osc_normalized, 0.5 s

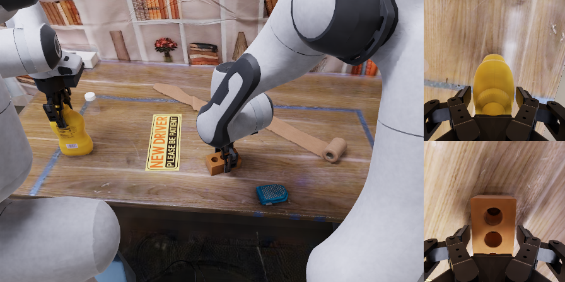R 455 -21 27, 0 0 -100, -91 -42 0, 65. L 489 446 142, 0 0 -100, -99 -13 0, 64. Camera -177 -2 731, 71 2 -70, 5 -100 3

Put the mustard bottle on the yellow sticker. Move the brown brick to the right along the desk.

[0.002, -0.003, 0.077, 0.000, -0.004, -0.002, 0.81, -0.003, 0.004, 0.079, 0.000, 0.000, 0.000, 0.67]
